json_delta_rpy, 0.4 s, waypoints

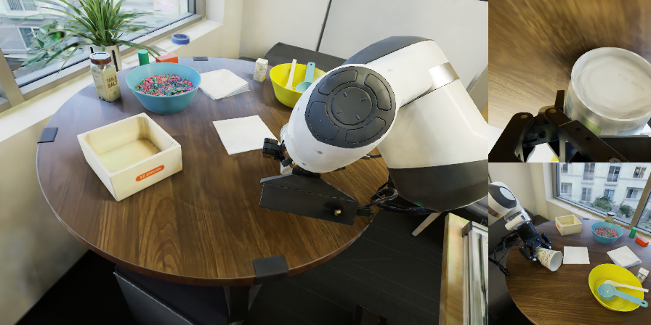R 521 70 26, 22 -62 -75, 94 34 -1, 73. Camera 423 511 400, 33 -67 -67, -85 -51 10

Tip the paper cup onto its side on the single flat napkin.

{"arm": {"position": {"x": 1.0, "y": 0.7, "z": 3.6}, "rotation": {"roll": -0.1, "pitch": -0.3, "yaw": 0.2}}}
